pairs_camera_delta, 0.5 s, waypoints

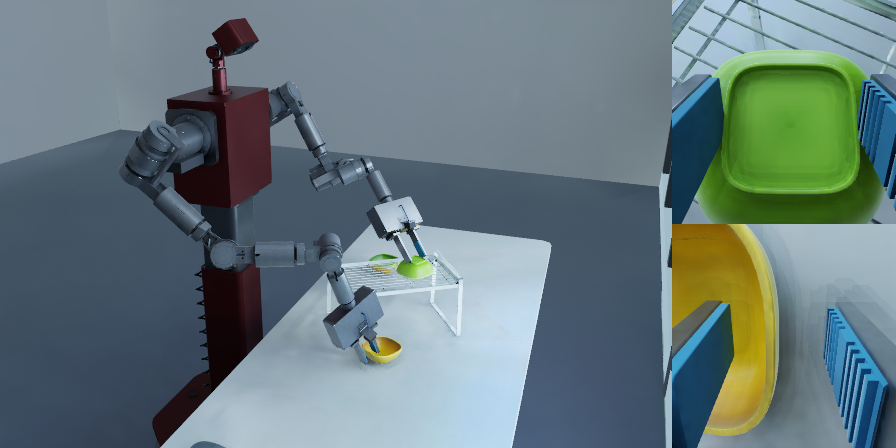R 83 329 1734, 32 81 50, -71 55 -44, 35. L 220 88 1897, 43 87 -23, -76 22 -61, 48. Camera 939, 0 -94 -34

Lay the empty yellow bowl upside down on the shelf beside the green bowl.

R: position x=+2 y=-5 z=-1 rotation rx=+0.0 ry=+0.0 rz=+0.0 grip=-35 | L: position x=+0 y=+1 z=+1 rotation rx=+0.2 ry=+0.0 rz=-0.1 grip=+24
